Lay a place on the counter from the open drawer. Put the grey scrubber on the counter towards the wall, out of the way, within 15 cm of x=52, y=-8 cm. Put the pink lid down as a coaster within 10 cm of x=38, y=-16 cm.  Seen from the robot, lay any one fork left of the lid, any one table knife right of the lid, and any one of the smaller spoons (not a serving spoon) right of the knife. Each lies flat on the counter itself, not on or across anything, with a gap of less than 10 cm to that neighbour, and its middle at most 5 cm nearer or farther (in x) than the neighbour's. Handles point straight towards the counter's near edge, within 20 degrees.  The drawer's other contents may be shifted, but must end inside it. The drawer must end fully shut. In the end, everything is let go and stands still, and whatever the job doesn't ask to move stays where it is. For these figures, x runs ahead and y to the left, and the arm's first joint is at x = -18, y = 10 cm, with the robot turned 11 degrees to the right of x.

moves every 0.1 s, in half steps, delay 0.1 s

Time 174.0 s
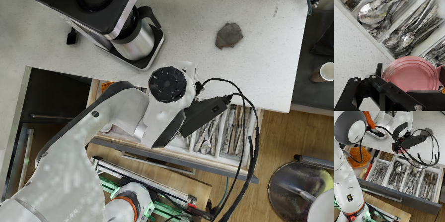C580 R493675278502600504416504446084e439543194

R644536598488546513490
R641536593489544511490
R626534581489540511490
R612534571489534509490
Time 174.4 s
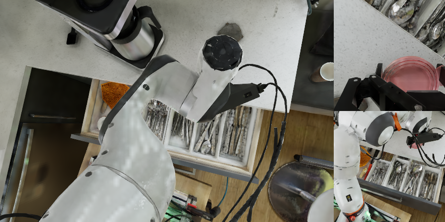C580 R515676292499600505406501465084e459549204

R584540554487526506490
R559548540487520504490
R531558522487514504490
R513566510485510504490
